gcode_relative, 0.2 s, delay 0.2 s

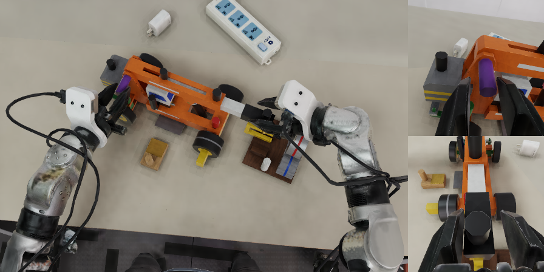R 381 -57 134, 22 84 -50, 97 -25 1, 33. L 393 197 127, 93 -29 -25, -24 -95 21, 24. Camera 60 -6 935, 32 5 -95, 15 -99 0

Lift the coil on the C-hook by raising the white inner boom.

T1 G91 G1 X-1.7 Y-8.5 Z6.5 A0.0 B0.0 C0.0 S34.4
T2 G91 G1 X-17.5 Y5.0 Z11.2 A0.0 B0.0 C0.0 S24.3
